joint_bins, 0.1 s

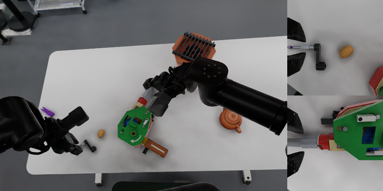R joints -68 -25 86 -77 23 -6 46, 539 46 64, 25 44 -86, 44 74 50, 40. L joints -88 73 -110 -119 69 64 -5, 321 336 25, 4 -6 -100, -78 -63 1, 25. Camera 155 -3 854, 42 9 -90, 3 -100 -9

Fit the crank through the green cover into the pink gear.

128 128 128 128 128 128 128 108 129 127 128 129 128 127 129 68
